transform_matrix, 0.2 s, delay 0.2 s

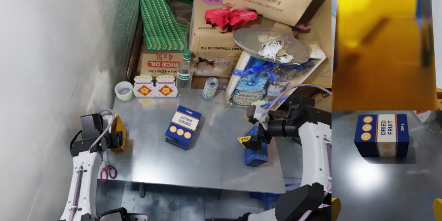R 340 -223 219, 27 69 -67, 93 -37 -1, 94. L 317 301 128, 48 2 -88, 7 -100 1, 56. Camera 53 52 866, 47 3 -88, 5 -100 -1
right matrix: 0.259 0.928 0.267 0.340 0.619 -0.372 0.692 -0.223 0.742 -0.014 -0.670 0.219; gripper: 0.094
left matrix: 0.876 0.069 0.478 0.317 0.066 -0.998 0.024 0.301 0.478 0.011 -0.878 0.128; gripper: 0.056

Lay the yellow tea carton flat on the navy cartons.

right matrix: 0.258 0.928 0.267 0.340 0.619 -0.371 0.692 -0.223 0.742 -0.013 -0.670 0.219
left matrix: 0.823 0.118 0.555 0.327 0.143 -0.990 -0.002 0.263 0.549 0.081 -0.832 0.221; gripper: 0.045
